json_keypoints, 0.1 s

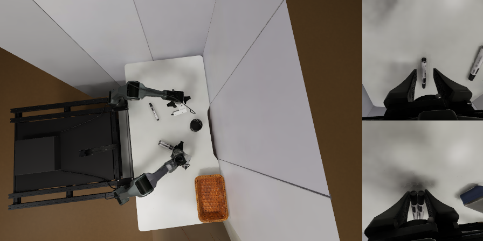R 356 -86 27, -11 21 -97, -51 -85 -13, 32. L 414 236 66, -1 7 -100, -98 -21 -1, 40. Camera 392 -58 1320, 2 14 -99, 99 -13 0
{"right": {"points": [368.5, -110.7, 143.5, 368.7, -63.8, 30.0, 342.4, -107.7, 23.6]}, "left": {"points": [415.1, 227.6, 185.2, 384.9, 229.7, 65.2, 444.0, 242.4, 65.8]}}

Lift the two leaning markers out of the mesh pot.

{"right": {"points": [365.8, -110.6, 136.9, 355.9, -77.3, 21.6, 345.6, -94.3, 19.3]}, "left": {"points": [415.1, 227.7, 185.2, 385.1, 229.9, 65.2, 443.9, 242.5, 65.8]}}
